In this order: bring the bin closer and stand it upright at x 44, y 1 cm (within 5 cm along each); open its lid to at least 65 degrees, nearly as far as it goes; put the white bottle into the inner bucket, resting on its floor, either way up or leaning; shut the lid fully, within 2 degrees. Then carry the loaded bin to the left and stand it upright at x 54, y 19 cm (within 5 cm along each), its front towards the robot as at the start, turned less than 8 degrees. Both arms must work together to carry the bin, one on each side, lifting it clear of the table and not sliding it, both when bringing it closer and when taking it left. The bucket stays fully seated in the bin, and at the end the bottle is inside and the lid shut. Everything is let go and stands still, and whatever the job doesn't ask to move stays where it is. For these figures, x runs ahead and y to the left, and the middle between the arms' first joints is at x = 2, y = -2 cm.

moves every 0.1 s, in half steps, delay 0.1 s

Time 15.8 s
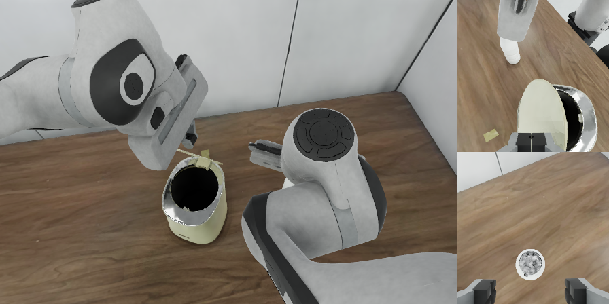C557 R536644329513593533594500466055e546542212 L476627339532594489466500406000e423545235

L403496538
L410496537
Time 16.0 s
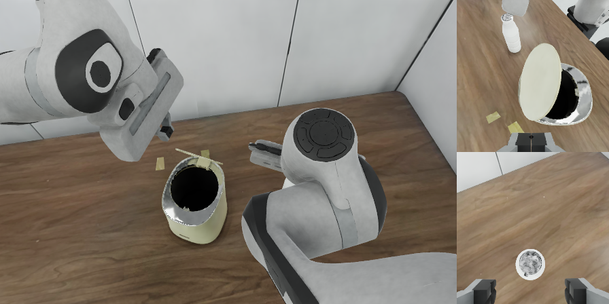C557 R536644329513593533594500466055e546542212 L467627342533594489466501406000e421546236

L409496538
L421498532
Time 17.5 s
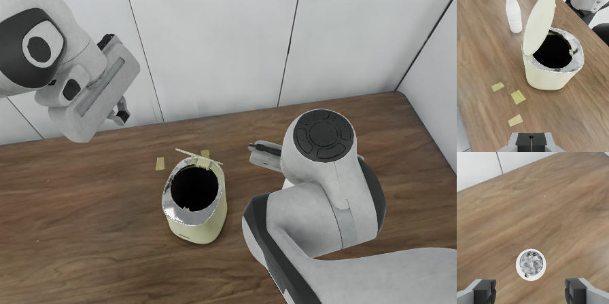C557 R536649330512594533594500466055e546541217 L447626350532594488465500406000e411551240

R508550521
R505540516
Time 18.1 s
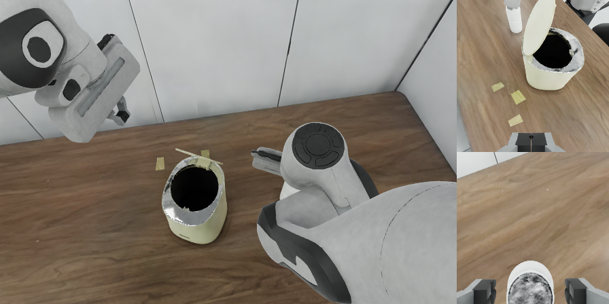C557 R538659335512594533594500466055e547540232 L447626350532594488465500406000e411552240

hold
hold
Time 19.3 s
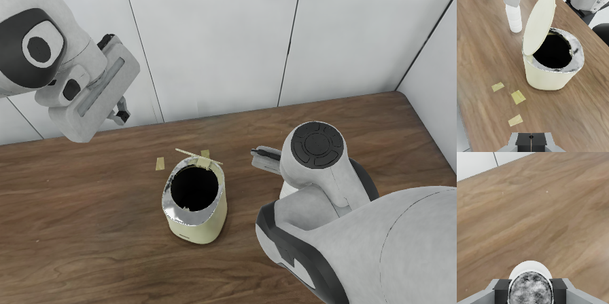C557 R537654335513593534594500466029e546540226 L447626350532594488465500406000e411552240

R486398488502500499495
R470394473504500499495
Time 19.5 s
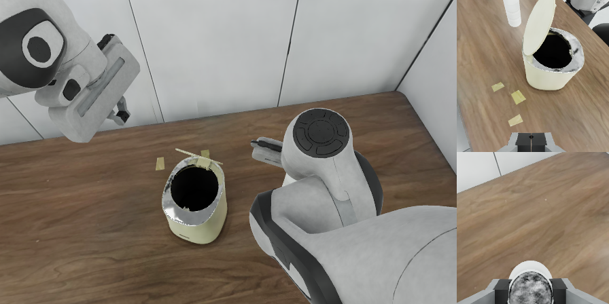C557 R537647334513593535594500465029e546541219 L447626350532594488465500406000e411552240

R458402464506500498495
R441420452509500496505
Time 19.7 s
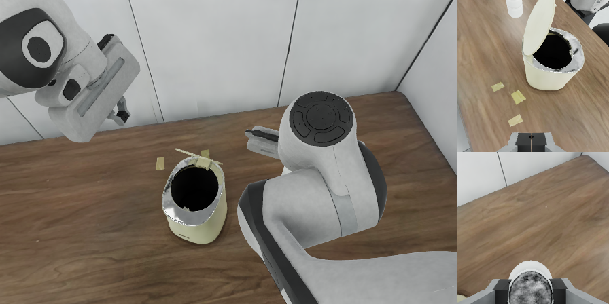C557 R533636331513592537594500466029e545544207 L447626350532594488465500406000e411552240

R431432444509500496500
R423448438512500496500
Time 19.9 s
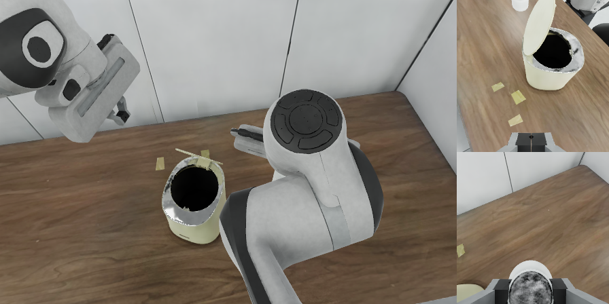C557 R524626325515590541594500466029e545549194 L447626350532594488465500406000e411552240

R420458437514502495500
R417464440514502495500
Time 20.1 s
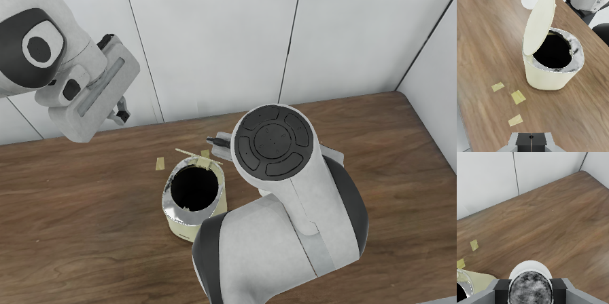C557 R515621318516587546594500466029e546554186 L447626350532594488465500406000e411552240

R412464443514502495500
R409474468510502497500
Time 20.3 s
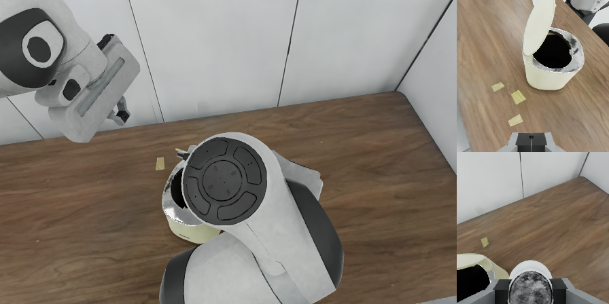C557 R506617312518585550594500466029e546558180 L447626350532594488465500406000e411552240

R403488490508502497500
R402502523
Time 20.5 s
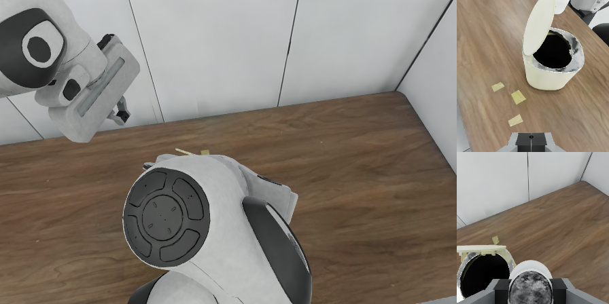C557 R495616309518583553594501466029e543559180 L447626350532594488465500406000e411552240

R407506540
R426508538
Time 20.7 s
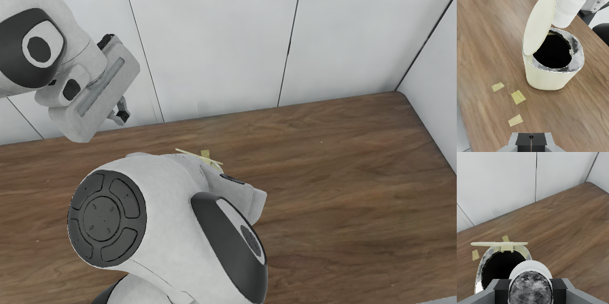C557 R488616312519583553594500466029e539557184 L447626350532594488465500406000e411552240

R440506527
R470504510
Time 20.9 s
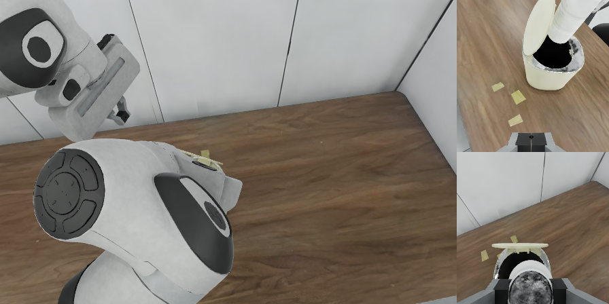C557 R479617316519583553594500466029e534556190 L447626350532594488465500406000e411552240

R492502503
R506500501
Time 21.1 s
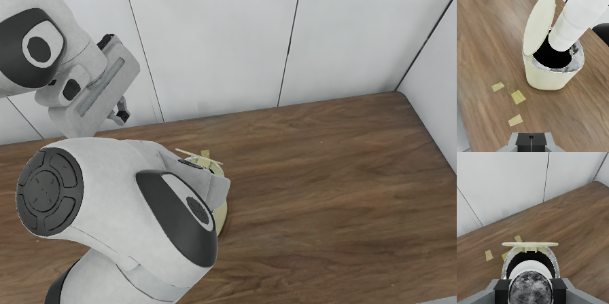C557 R478617316519583553594500466029e533556191 L447626350532594488465500406000e411552240

hold
hold
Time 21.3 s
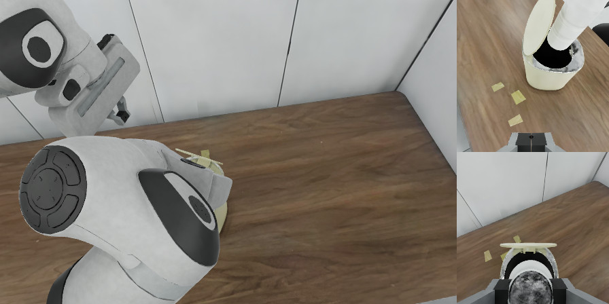C557 R478617317519583553594500465029e533556191 L447626350532594488465500406000e411552240

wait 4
R502524506
R503548510497500500500
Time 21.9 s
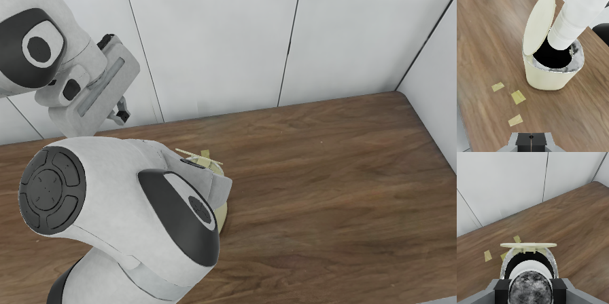C557 R479618316519583553594500465029e532555192 L447626350532594488465500406000e411552240

R504576519
R505582524497500502500
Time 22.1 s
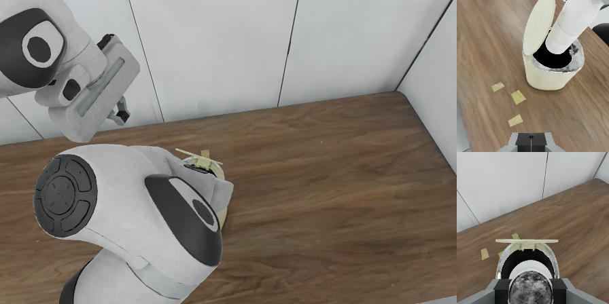C557 R479624317520583552594499465029e531555193 L447626350532594488465500406000e411552240

R505584524495500504500
R503582520494500505500
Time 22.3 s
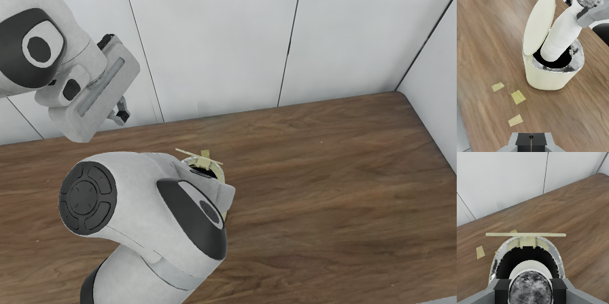C557 R480635320519584550594499466029e528554199 L447626350532594488465500406000e411552240

R501574522488500507500
R503570520483500508500
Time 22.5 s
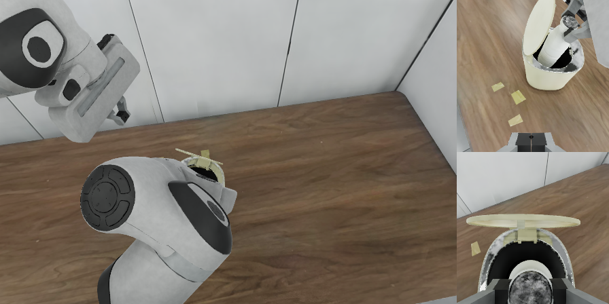C557 R481641321518586548594500465029e527553203 L447626350532594488465500406000e411552240

R504562522479500508500
R504558522479500508500
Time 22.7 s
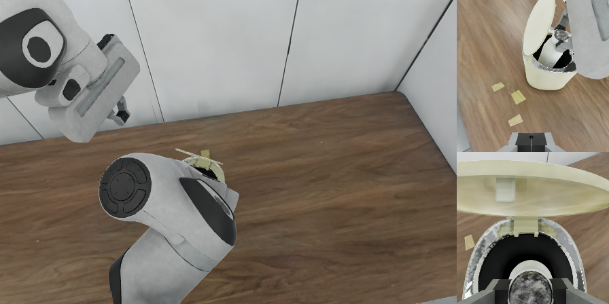C557 R482650324515590540594500465029e526551213 L447626350532594488465500406000e411552240

R498544514486500505500
R496530508492498503500
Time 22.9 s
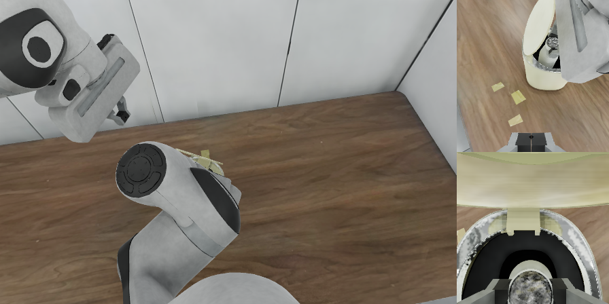C557 R482654325514593535594500465029e526550218 L447626350532594488465500406000e411552240

R494520499
R497516500
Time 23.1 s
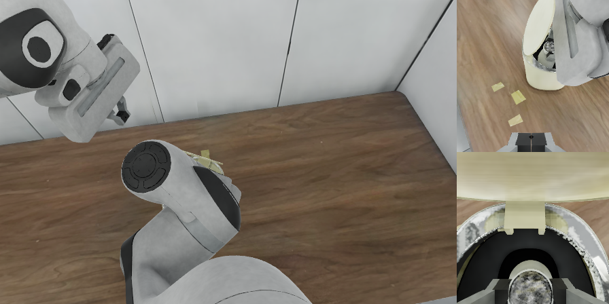C557 R482656325513593534594499466029e525550221 L447626350532594488465500406000e411552240

R501508504
R500504503
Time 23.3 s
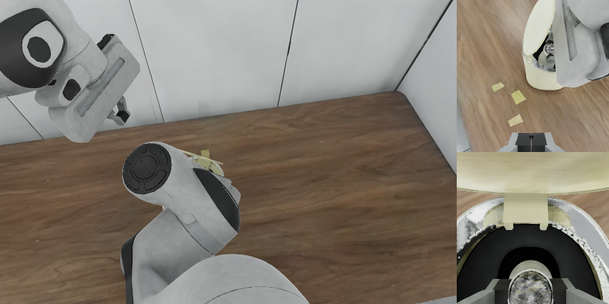C557 R482658326513593534594500466029e524550222 L447626350532594488465500406000e411552240

hold
hold
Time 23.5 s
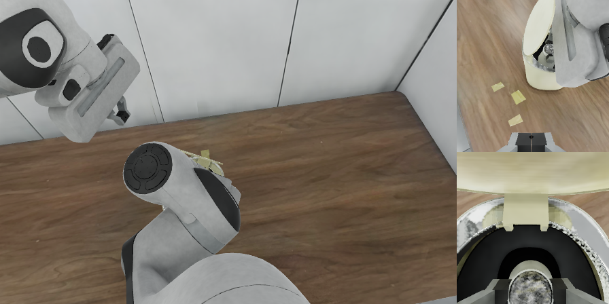C557 R482658326513593534594500466029e524550222 L447626350532594488465500406000e411552240

R498502501500500500517
R500502500500500500517
R500502500500500500512
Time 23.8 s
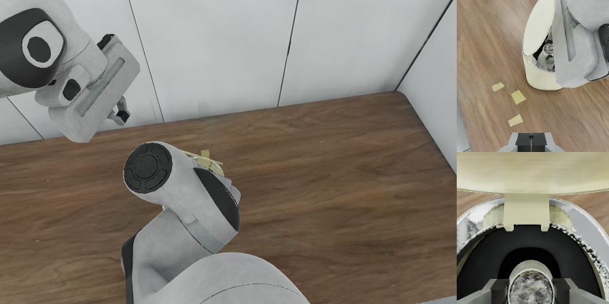C557 R482658326512593533594500466040e524550222 L447626350532594488465500406000e411552240

hold
R497474492
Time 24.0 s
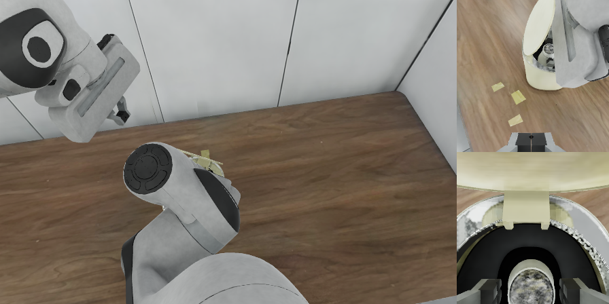C557 R482658326512593533594500466044e524550222 L447626350532594488465500406000e411552240

R492452483
R498428467500494500500 Le484510502
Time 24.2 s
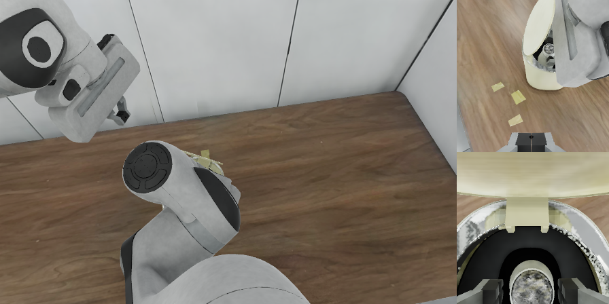C557 R481655325512593534594500466044e526549220 L447626350532594488465500406000e411552240

R507424460500488500500 Le481510502
R535448456497468500495
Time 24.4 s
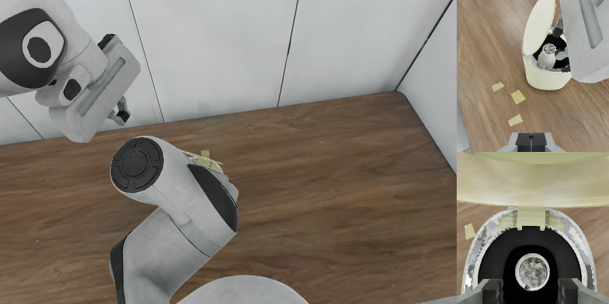C557 R481647322511593535595500469044e530548215 L447626350532594488465500406000e410552240

R552474456497450500495
R554496469498444501491
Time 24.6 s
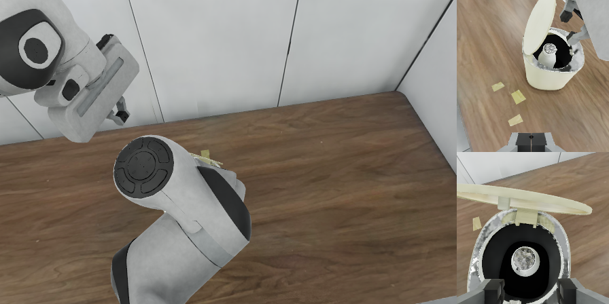C557 R484642318507593535599499484038e538545210 L447626350532594488466500406000e409553240

R541498482500444503500
R527500492498444501490 L527500490
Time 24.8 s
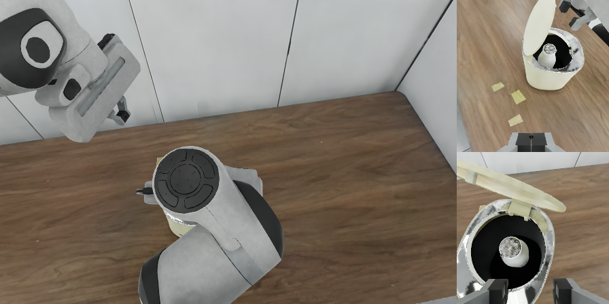C557 R490642314497593536599499511029e547543208 L447626350532594488465500406000e409552240

R525502496497444502500 L556500481e504496495
R520506497496444501495 L590500470e517486490
